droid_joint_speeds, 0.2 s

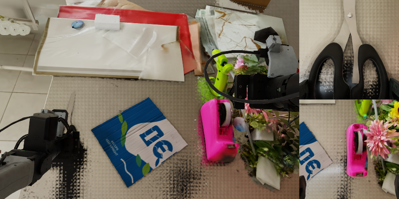R joints -14 78 99 -83 -7 -12, 282 -279 316, 48 0 -87, 0 -100 -1, 98. L joints -7 78 21 2 -4 -6, 291 209 17, 59 0 -81, 1 -100 0, 85. Camera 10 -3 714, 53 -9 -84, -1 -100 9

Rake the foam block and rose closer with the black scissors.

[0.04, 0.21, 0.01, 0.37, -0.10, 0.01, 0.00, 0.00, -0.35, 0.34, -0.71, 0.00, 0.00, 0.56]
